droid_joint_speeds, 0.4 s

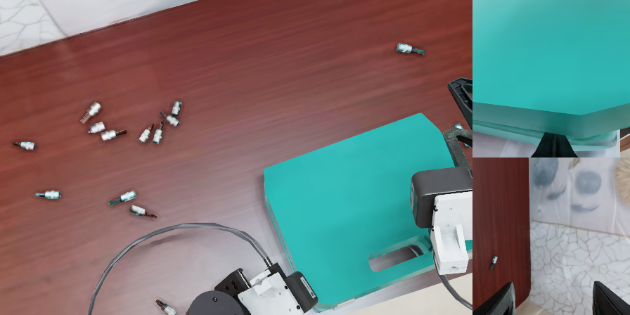R joints -21 45 64 -54 -28 -104, 239 -236 318, 84 18 -50, 51 4 86, 55. L joints -57 88 15 43 16 8, 151 -80 49, 23 -84 -49, -96 -27 2, 0. Camera 142 -6 769, 26 -7 -96, -29 -96 -1

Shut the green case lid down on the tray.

[0.00, 0.00, 0.00, 0.00, 0.00, 0.00, 0.44, 0.01, -0.02, 0.01, -0.05, 0.02, 0.01, 1.00]
